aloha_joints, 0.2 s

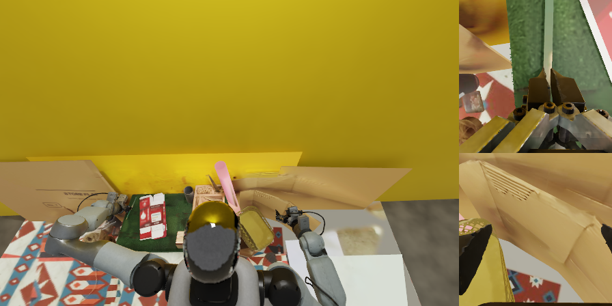R joints -100 44 55 128 47 -35 -5, 421 -324 174, 79 23 -57, 28 -96 0, 92. L joints 128 16 -45 -70 -100 12 18, 433 626 11, 41 -4 -91, -8 -100 1, 4. Camera -101 -47 1322, 62 4 -79, 6 -100 0
[2.238, 0.280, -0.782, -1.228, -1.738, 0.215, 0.317, 0.04, -1.754, 0.764, 0.963, 2.227, 0.818, -0.610, -0.095, 1.00]

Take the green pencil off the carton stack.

[2.240, 0.283, -0.784, -1.224, -1.740, 0.212, 0.317, 0.00, -1.754, 0.764, 0.963, 2.227, 0.818, -0.610, -0.095, 1.00]
